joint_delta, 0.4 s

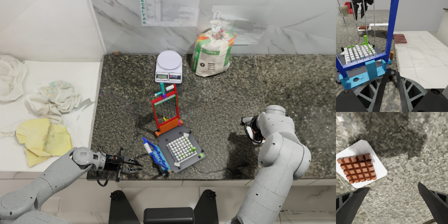R joints 31 -64 -101 -71 -16 -26 -13, 530 -423 100, 34 1 -94, 23 97 9, 81. L joints 21 -21 17 -95 -57 -22 -51, 330 110 112, -3 -92 -38, -100 4 0, 19. Camera 8 12 1236, 47 -2 -88, -2 -100 2

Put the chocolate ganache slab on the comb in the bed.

R455524479545437527453501 L500500500500500500500501
